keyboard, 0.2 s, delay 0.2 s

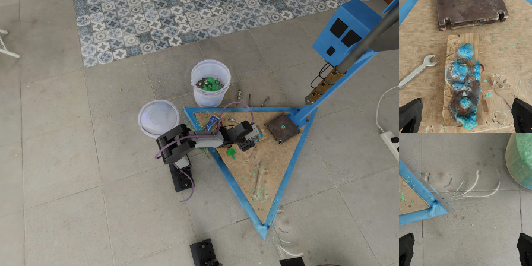R 322 747 -196, 47 87 14, 28 0 -96, 90. L 254 951 352, 66 70 27, 39 -1 -92, 77. Camera 1054, 0 93 37, 100 0 0

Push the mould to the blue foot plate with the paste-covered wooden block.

L> a1 f1 s1
